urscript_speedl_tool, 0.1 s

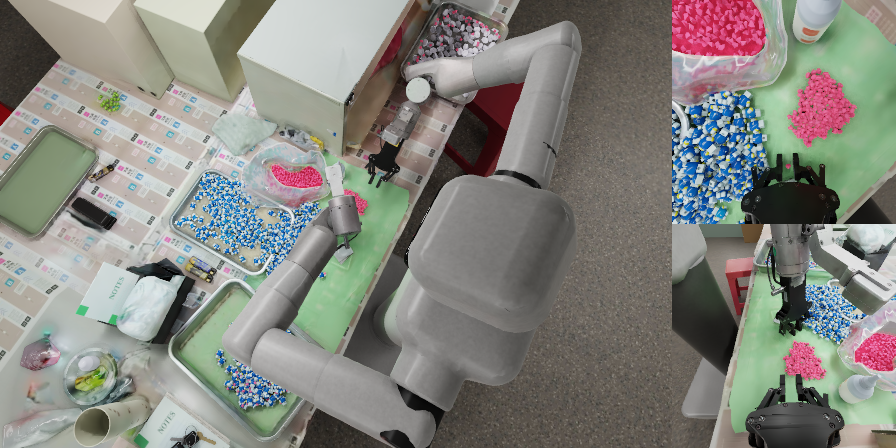R 110 1033 436, -41 53 -74, -88 0 48, 15. L 16 1094 311, -2 99 15, 98 -1 19, 13. Camera 1106, 0 96 29, 100 0 0

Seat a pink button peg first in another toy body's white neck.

speedl(in_tool([0.000, 0.000, 0.000, 0.00, 0.00, 0.00]), a=5) # right
rq_move(201) # right
speedl(in_tool([0.007, 0.002, 0.001, -0.01, 0.02, 0.01]), a=5) # left
rq_move(244) # left
